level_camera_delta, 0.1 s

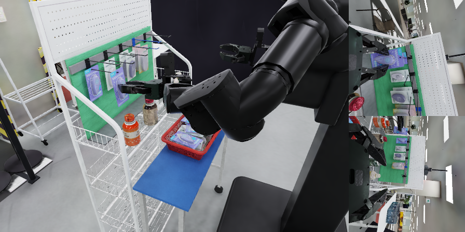R 205 340 1123, -96 -7 28, 29 -9 95, 89. L -192 371 791, -91 10 40, 42 19 89, 33. Camera 618, 0 54 84, 100 0 0

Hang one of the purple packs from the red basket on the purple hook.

L491504503500500500486
